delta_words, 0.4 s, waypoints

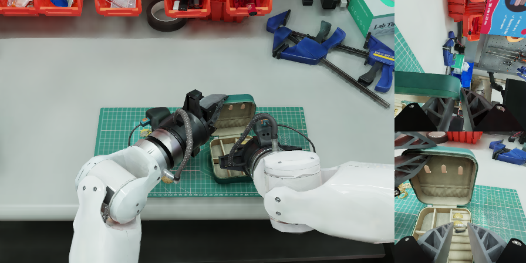R 106 791 512, -10 69 71, 99 0 14, 18. L 56 725 579, 65 14 75, 1 -98 18, 4. Camera 850, 0 82 57, 100 0 0

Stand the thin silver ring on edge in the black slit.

R right 1 down 12 away 2 ccw 1 close 3 L tipaway 0 close 4
